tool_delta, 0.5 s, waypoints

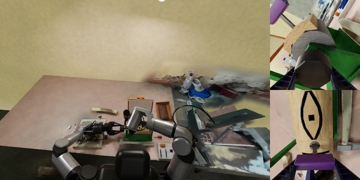R 1 860 457, 1 94 33, -8 33 -94, 60. L -85 972 497, 100 -1 -1, 0 89 -45, 54. Camera 1077, 2 71 70, 100 -3 0

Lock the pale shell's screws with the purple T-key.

R500500484500500498484 L500500500500500500475
